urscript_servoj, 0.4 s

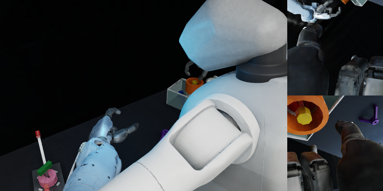R joints 85 -79 6 91 -104 23 17, 462 -366 190, -1 19 -98, -100 -2 0, 50, tips -58 -63 200, -56 -123 201, -27 -76 98, -7 -80 92, 11 -87 83. L joints 30 -80 36 121 -67 -19 13, 365 129 232, 9 -91 -40, 100 8 4, 75, tips -59 54 199, -60 143 200, -22 76 100, -3 78 94, 16 85 83. Camera -194 547 797, 63 -56 -55, -66 -75 0
servoj([1.4822, -1.3757, 0.1000, 1.5833, -1.8086, 0.3938, 0.2982]) # right
rq_move(121) # right
set_thumb([-0.058, -0.063, 0.200]) # right
set_index([-0.056, -0.123, 0.201]) # right
set_middle([-0.027, -0.076, 0.098]) # right
set_ring([-0.007, -0.080, 0.092]) # right
set_little([0.011, -0.087, 0.083]) # right
servoj([0.5200, -1.4042, 0.6223, 2.1175, -1.1675, -0.3355, 0.2267]) # left
rq_move(57) # left
set_thumb([-0.059, 0.054, 0.199]) # left
set_index([-0.060, 0.143, 0.200]) # left
set_middle([-0.022, 0.076, 0.100]) # left
set_ring([-0.003, 0.078, 0.094]) # left
set_little([0.016, 0.085, 0.083]) # left

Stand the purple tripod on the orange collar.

servoj([1.4706, -1.3501, 0.0968, 1.5909, -1.8147, 0.3904, 0.2976]) # right
rq_move(134) # right
set_thumb([-0.058, -0.065, 0.200]) # right
set_index([-0.055, -0.121, 0.201]) # right
rq_move(52) # left
set_thumb([-0.059, 0.055, 0.199]) # left
set_index([-0.059, 0.143, 0.200]) # left
